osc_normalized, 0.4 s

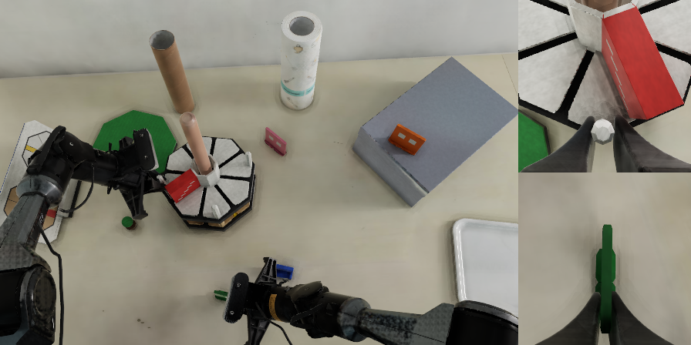R 149 66 34, 16 56 -81, 96 -27 0, 6. L 373 221 120, 11 -49 -87, -97 -24 1, 13. Camera 70 22 865, 39 0 -92, -5 -100 -2

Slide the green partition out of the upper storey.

[0.001, 0.004, 0.000, 0.003, 0.003, 0.004, 1.00, 0.000, 0.000, 0.000, 0.000, 0.000, 0.000, 1.00]
